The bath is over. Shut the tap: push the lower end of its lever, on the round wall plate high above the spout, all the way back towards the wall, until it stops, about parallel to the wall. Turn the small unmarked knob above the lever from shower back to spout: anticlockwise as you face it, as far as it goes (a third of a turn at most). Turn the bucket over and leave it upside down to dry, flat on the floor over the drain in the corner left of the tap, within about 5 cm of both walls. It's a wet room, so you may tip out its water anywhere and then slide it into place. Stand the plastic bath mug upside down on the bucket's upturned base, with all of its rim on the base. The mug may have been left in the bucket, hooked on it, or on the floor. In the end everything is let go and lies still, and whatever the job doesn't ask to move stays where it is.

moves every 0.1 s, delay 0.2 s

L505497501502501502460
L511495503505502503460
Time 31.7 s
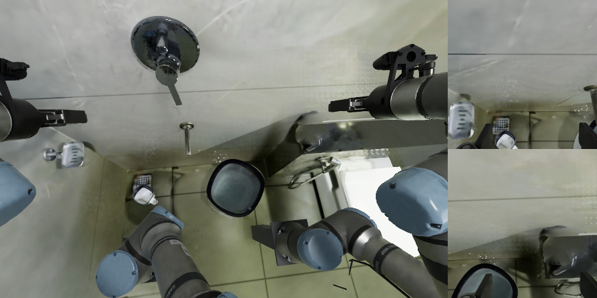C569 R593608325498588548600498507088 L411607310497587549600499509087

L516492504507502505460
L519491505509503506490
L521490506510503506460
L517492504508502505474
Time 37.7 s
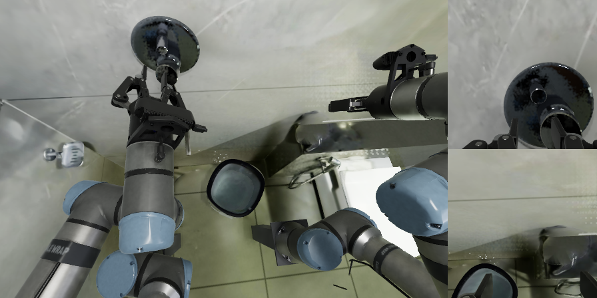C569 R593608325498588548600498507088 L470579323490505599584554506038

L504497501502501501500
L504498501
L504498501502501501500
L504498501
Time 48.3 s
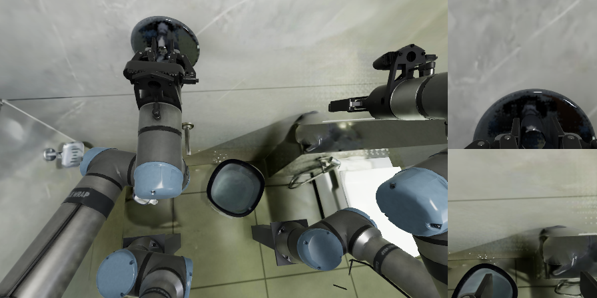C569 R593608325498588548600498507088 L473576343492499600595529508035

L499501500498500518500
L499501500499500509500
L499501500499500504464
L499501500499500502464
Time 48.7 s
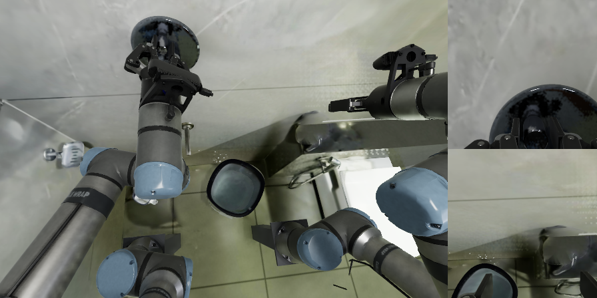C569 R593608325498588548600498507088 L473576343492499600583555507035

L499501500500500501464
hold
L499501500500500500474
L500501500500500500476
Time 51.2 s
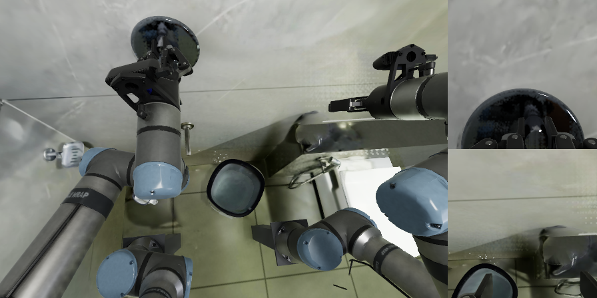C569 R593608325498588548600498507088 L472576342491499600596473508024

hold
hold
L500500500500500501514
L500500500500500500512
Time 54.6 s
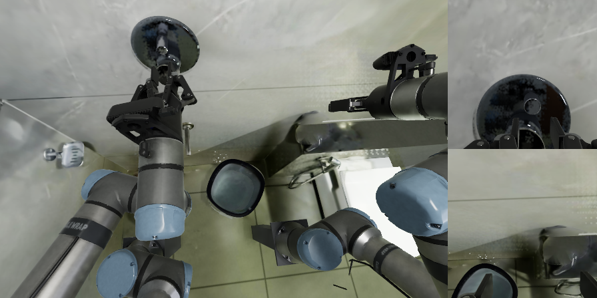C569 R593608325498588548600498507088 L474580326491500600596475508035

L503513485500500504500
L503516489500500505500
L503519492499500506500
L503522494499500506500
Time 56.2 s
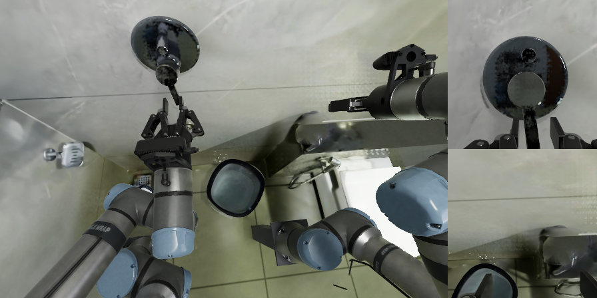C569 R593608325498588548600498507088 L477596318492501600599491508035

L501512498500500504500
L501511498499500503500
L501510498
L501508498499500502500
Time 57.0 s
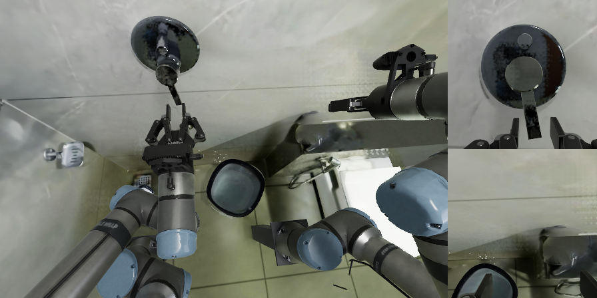C569 R593608325498588548600498507088 L478601318492501600600496508035

L501505499500500502500
L500505499
L500505499
L500505499
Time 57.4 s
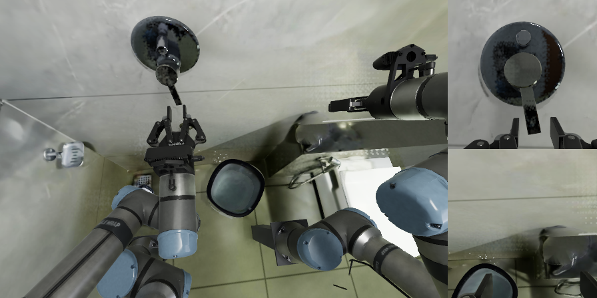C569 R593608325498588548600498507088 L478603317492500600600497508035

L500505499500500501500
L501504499
L501504499500500502500
L501504499
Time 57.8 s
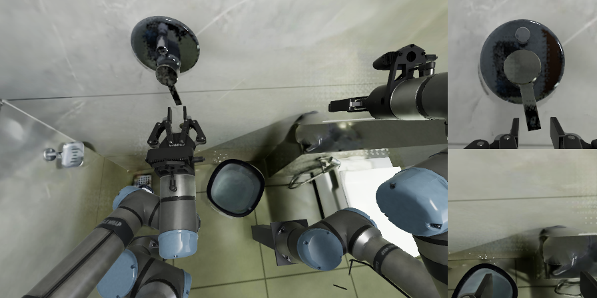C569 R593608325498588548600498507088 L478604317492500600600498508035

L500504499
L500504499
L500503499
L500503500
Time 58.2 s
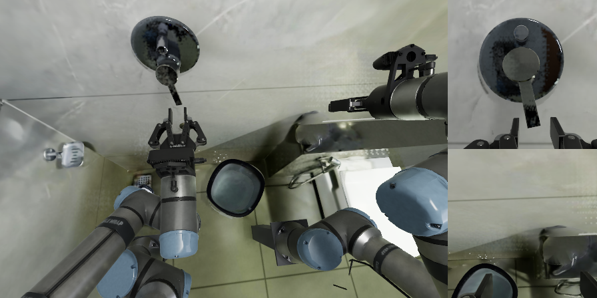C569 R593608325498588548600498507088 L478605317492500600600500508035

hold
hold
hold
hold
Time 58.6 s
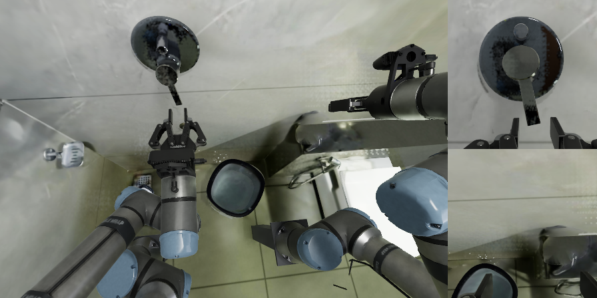C569 R593608325498588548600498507088 L478605317492500600600500508035

hold
L499500505499499501464
L499500509499499501464
L499500513499499501464
L499500513
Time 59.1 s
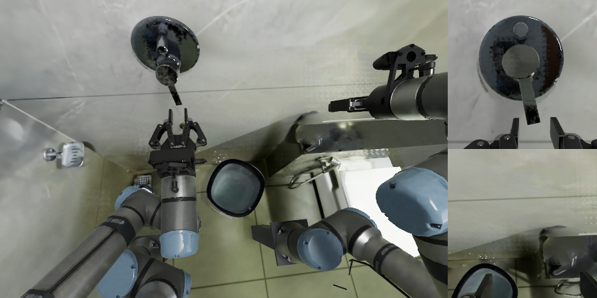C569 R593608325498588548600498507088 L478605317492501600600500508035

L499500513500500500474
L499500513500500500488
L498499511
L498499511
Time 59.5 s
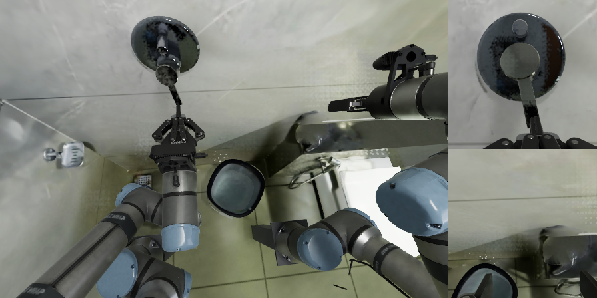C569 R593608325498588548600498507088 L478606320491501600600501509000

L498499511
L499499510
L499499509
L499498509
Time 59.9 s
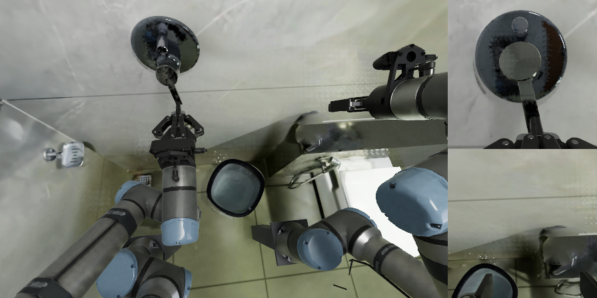C569 R593608325498588548600498507088 L478606323491501600600501509000

L499498508
L499498507
L499499507
L499499506
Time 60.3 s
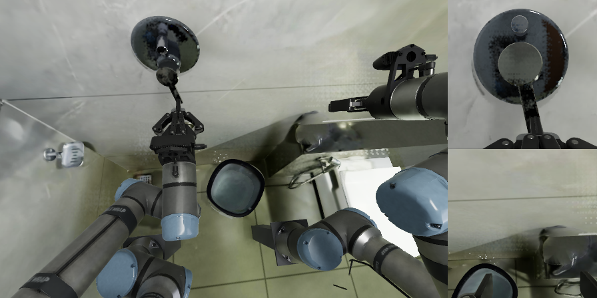C569 R593608325498588548600498507088 L477606325491501600600501509000

L499499506
L499499505
L499499505
L499499505
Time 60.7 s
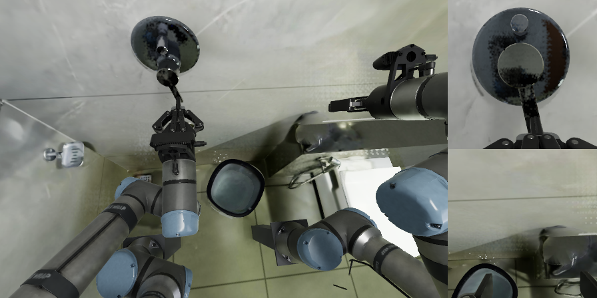C569 R593608325498588548600498507088 L477606326491501600600501509000

L499499504
L499498504
L500498504
L500498504
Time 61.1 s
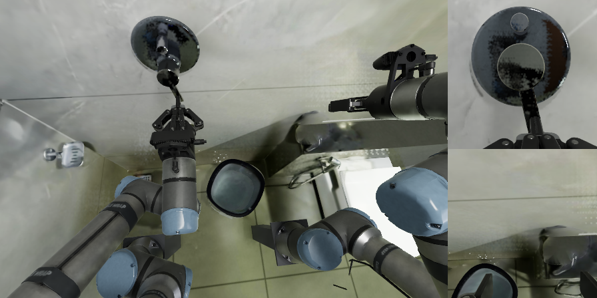C569 R593608325498588548600498507088 L477606327491501600600501509000

L500499505
L499499505
L499499505
L499499504
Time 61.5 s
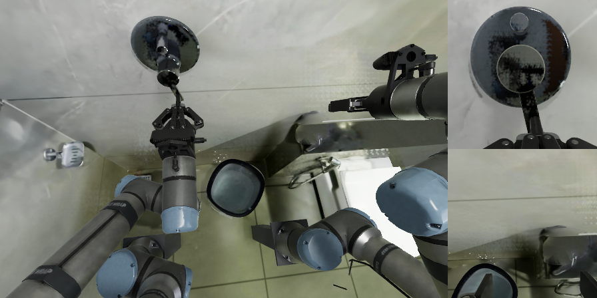C569 R593608325498588548600498507088 L477606328491501600600501509000

L499499503
L499499502
L500499502
hold
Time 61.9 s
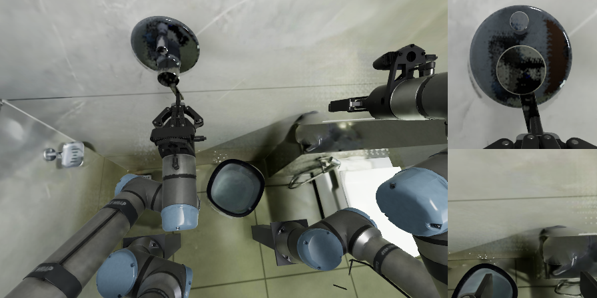C569 R593608325498588548600498507088 L477606329491501600600501509000

hold
hold
hold
hold
hold
L499499501
hold
hold
hold
hold
L500500501
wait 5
L500500502
L500500502
L500500502
L500500502
L500500502
L500500503
L500501503
L500501503
L500501502
L500500500
hold
hold
hold
L501500494500500500540
L501500488500500500540
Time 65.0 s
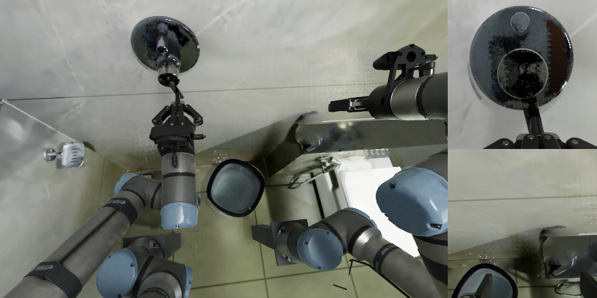C569 R593608325498588548600498507088 L477605330491501600600501509000

L502500482500500500540
L502501477500500500540
L502501476500500500540
L502501475500500500540
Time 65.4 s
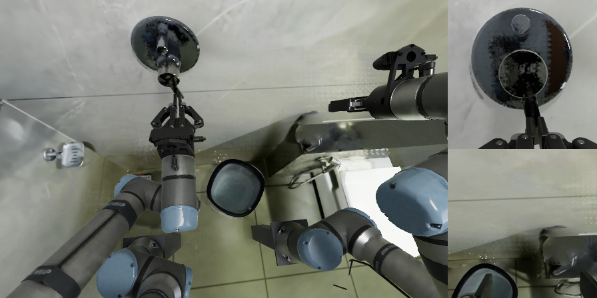C569 R593608325498588548600498507088 L477605327491501600600501509023

L502501474500500500540
L502501477500500500540
L498504479498500500540
L494507481496499499530
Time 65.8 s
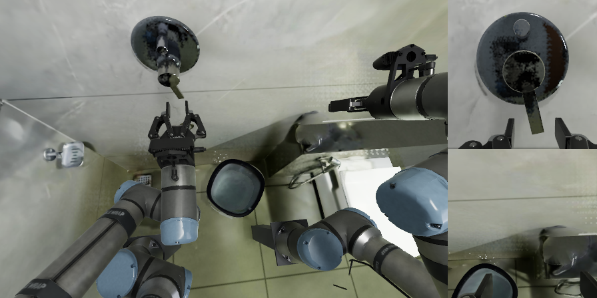C569 R593608325498588548600498507088 L477605321491501600600501509057

L491510482495499499516
L488512482494498499508
L487513482493498499500
L485513482493498499500
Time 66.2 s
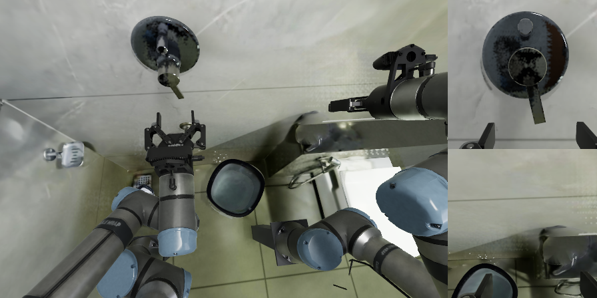C569 R593608325498588548600498507088 L476607317490504599600500510086

L486512484493498499500
L485513488493498498500
L484514492492497498500
L482515494492497498500
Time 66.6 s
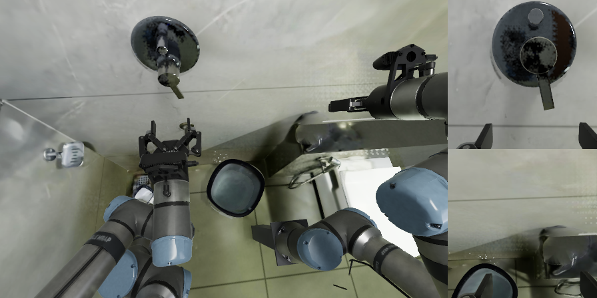C569 R593608325498588548600498507088 L472609313489510599599500511087

L481515496491497498500
L480516497491497498500
L479516497491497498500
L480516498491497499500
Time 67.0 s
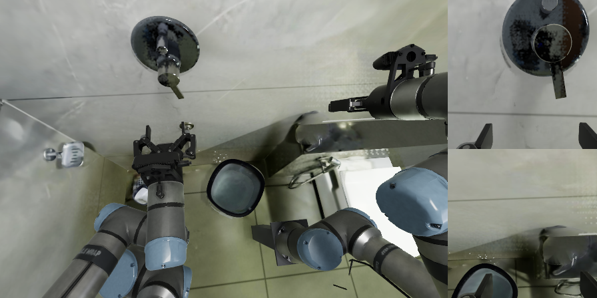C569 R593608325498588548600498507088 L468612312486517598599500514087

L480516498491497499500
L480516498491497499500
L480516498491497498500
L480516497491497498500
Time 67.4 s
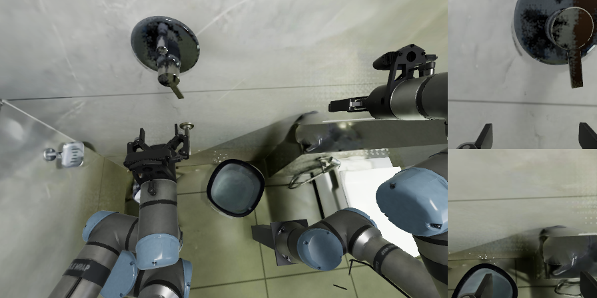C569 R593608325498588548600498507088 L463616311484524596599500516087

L479516497491498498500
L479516497491498498500
L480516498492498498500
L480516497492497498500
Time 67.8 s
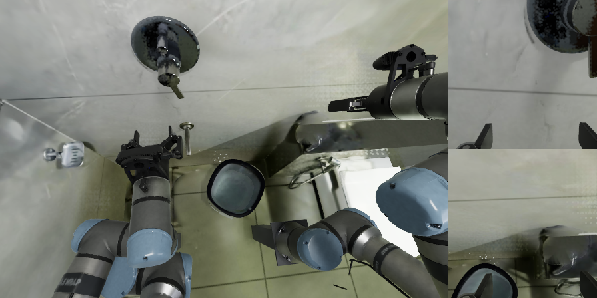C569 R593608325498588548600498507088 L458619311482531593598500519087

L480516497492497498500
L480516497491497498500
L480517497491497499500
L480517497491497499500
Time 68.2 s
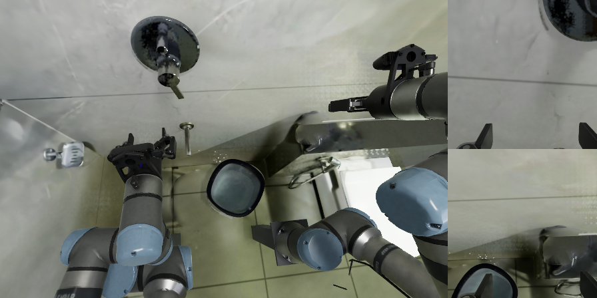C569 R593608325498588548600498507088 L453623311481538591598500521087

L480516497491497499500
L481515497491497498500
L481515497491497498500
L481515496491498498500
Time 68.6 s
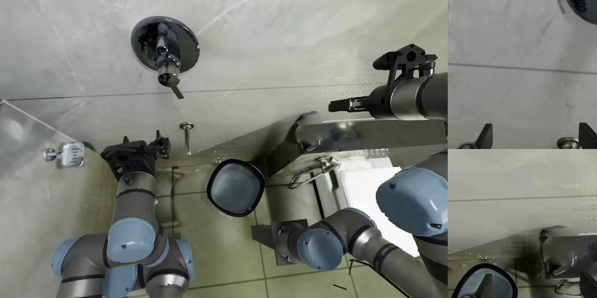C569 R593608325498588548600498507088 L448627310479545587597500523087

L481515495492498498500
L481515495492498499500
L481515494492497499500
L481515494491497499500
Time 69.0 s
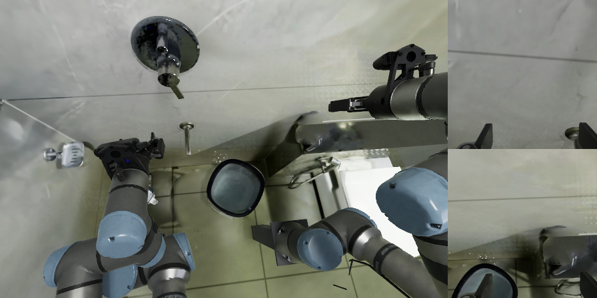C569 R593608325498588548600498507088 L444631309478552583597501525087

L481515494491497499500
L481516494491497498500
L482516493491497498500
L482516493492497498500
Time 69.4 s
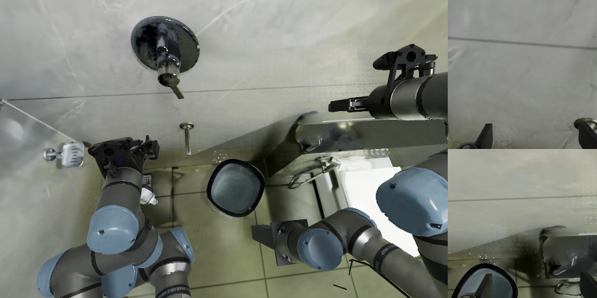C569 R593608325498588548600498507088 L439634308476558578596502528087

L482516492492497499500
L482516492492498499500
L482516492492498499500
L482516492491498499500
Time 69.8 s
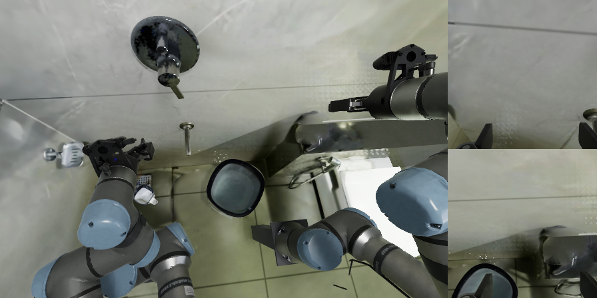C569 R593608325498588548600498507088 L434638306475563573595503530087

L486512494493498499500
L487512493493498499500
L487513492493498499500
L486514491493498499500
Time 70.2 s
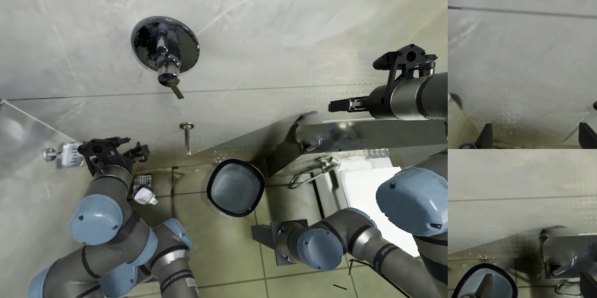C569 R593608325498588548600498507088 L430642304475568568595504531087

L485515490492497499500
L484516490492497499500
L484516490492497499500
L483516490492497499500
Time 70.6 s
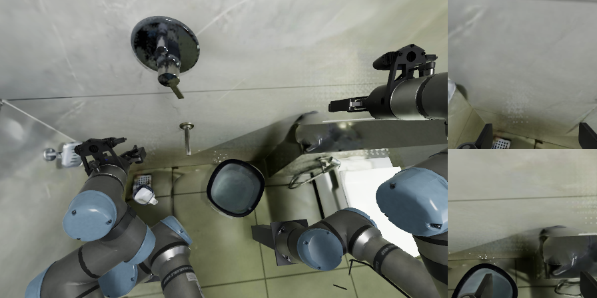C569 R593608325498588548600498507088 L427645302474573564594505533087

L485514491493498499500
L486515490493498499500
L486515490493498499500
L486515489492498499500
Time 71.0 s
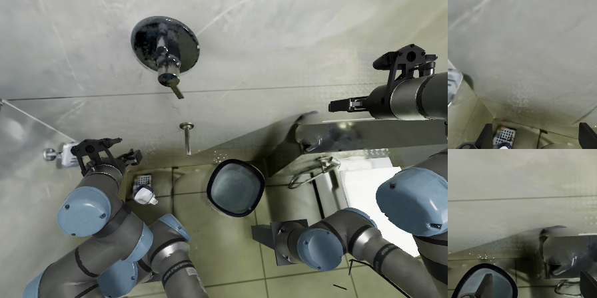C569 R593608325498588548600498507088 L423649300473577558594506535087

L486516488492498499500
L485516488492498499500
L485517487492498499500
L485517487492498499500
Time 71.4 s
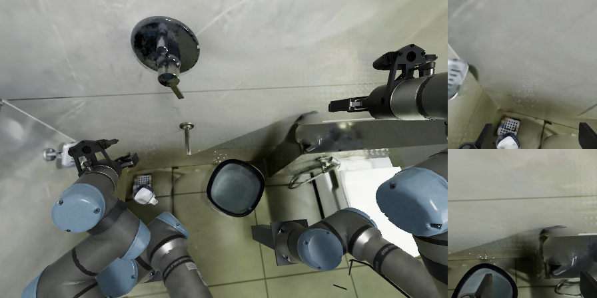C569 R593608325498588548600498507088 L420652297473580553593508536087

L486515488493498499500
L487516488493498499500
L487516488493498499500
L487517487492498499500
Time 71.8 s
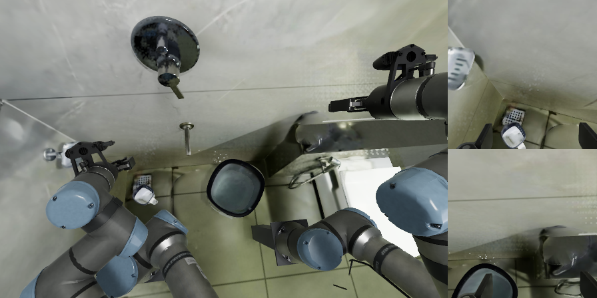C569 R593608325498588548600498507088 L416656295472584547592510537087

L487518487492498498500
L487519486492498498500
L487519486492498498500
L487519486492498499500
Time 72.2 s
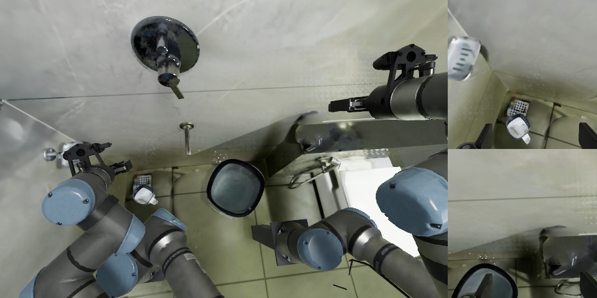C569 R593608325498588548600498507088 L413659292472587542592511538087

L488517487493499499500
L488517487493499499500
L489517487494500499500
L489518487494500498500
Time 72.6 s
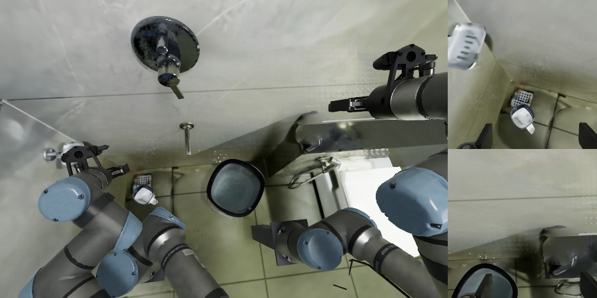C569 R593608325498588548600498507088 L410663289472589536591513538087

L489519486494500498500
L488519486493500498500
L488519486493500498500
L488519486493500498500
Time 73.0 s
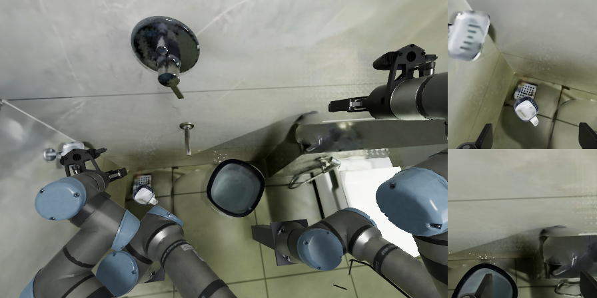C569 R593608325498588548600498507088 L407667286473591532592514538087

L489517487494500498500
L490518487494500498500
L490518487495500498500
L490519486495501498500
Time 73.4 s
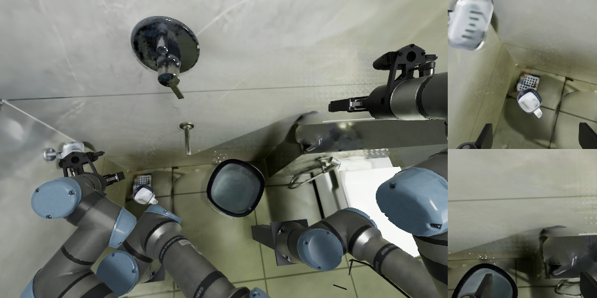C569 R593608325498588548600498507088 L404671282475593527592514537087

L490519486495501498500
L490519486494501498500
L490519486494501498500
L490520486494501498500
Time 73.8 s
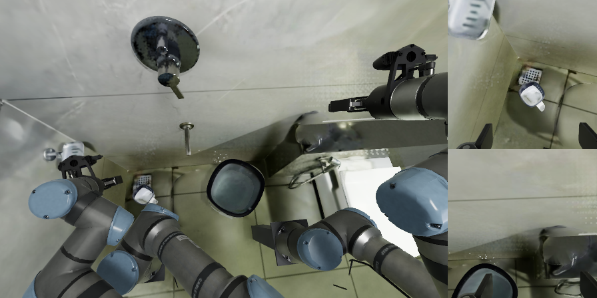C569 R593608325498588548600498507088 L401675279476594523592515536087

L490518487495501498500
L491518487495502498500
L491518487496502498500
L491519486496503497500
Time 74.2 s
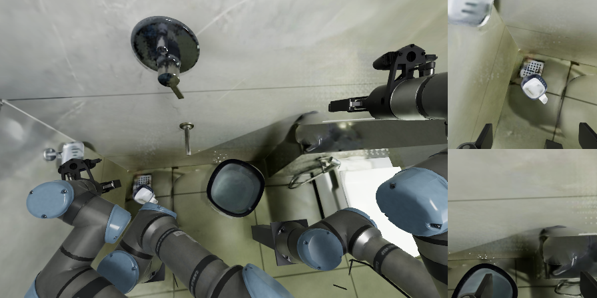C569 R593608325498588548600498507088 L399679276478596519593515535087

L491519486496503497500
L491520486496503497500
L491520486496503497500
L491520486496503497500
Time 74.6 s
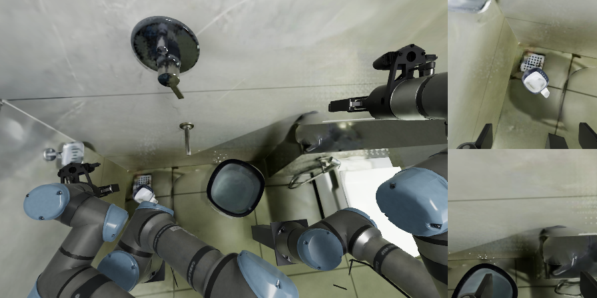C569 R593608325498588548600498507088 L397684273480597516594514532087

L492518488496503498500
L492518488496503497500
L493518487496503497500
L492519486496503497500
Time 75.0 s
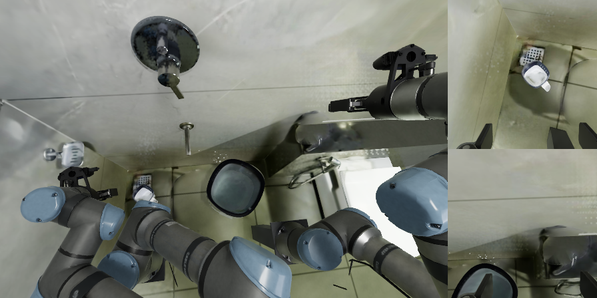C569 R593608325498588548600498507088 L395688270482598513595513530087

L492520486496504497500
L492520486497504497500
L492520486497504497500
L493520486497504497500
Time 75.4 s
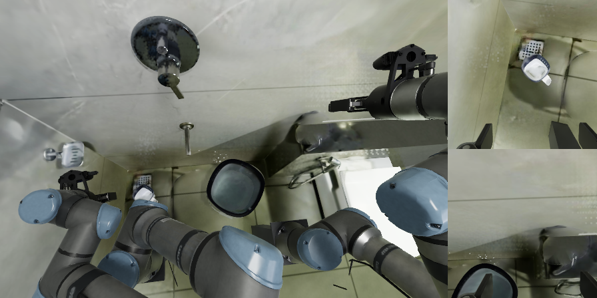C569 R593608325498588548600498507088 L392692267485598511596511527087

L494518487497504497500
L494518487497504497500
L493519487497504497500
L493519487497504497500
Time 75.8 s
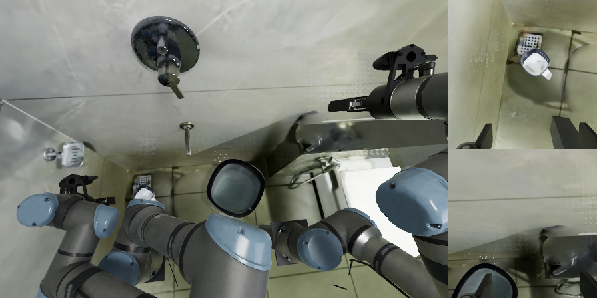C569 R593608325498588548600498507088 L391697264488599509597510523087

L493520486497504497500
L493520486497504496500
L493520486497504496500
L493520486497504496500
